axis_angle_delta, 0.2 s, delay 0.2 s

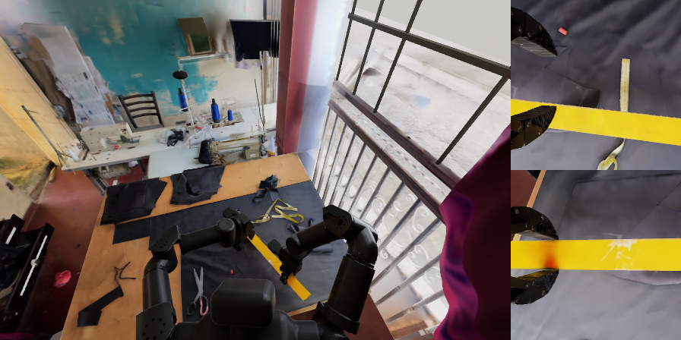R 299 -179 90, 1 -5 -100, 63 -77 4, 47. L 463 42 120, 0 0 -100, 70 -71 0, 76. Camera -73 -50 1246, 69 2 -72, -1 -100 -3

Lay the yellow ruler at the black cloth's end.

right position: 1.8 7.8 -0.3; rotation: 0.43 0.08 0.90 5.8; gripper: 0.2
left position: 0.0 0.0 0.0
